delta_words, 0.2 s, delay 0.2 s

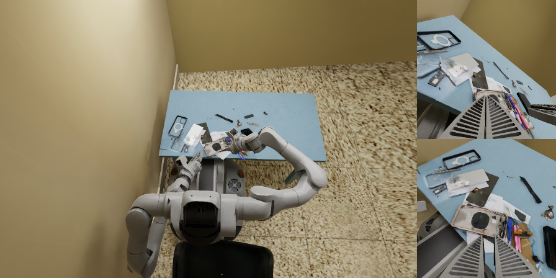R 109 1250 632, -29 87 39, 75 -4 66, 18. L -56 1258 589, 31 46 83, 79 -61 5, 0. Camera 1354, 0 88 48, 100 1 0

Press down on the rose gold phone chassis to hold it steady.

R left 76 down 12 away 32 tipnear 14 ccw 12 tipright 13 close 1 L right 61 down 22 away 19 tipaway 1 cw 11 tipleft 13
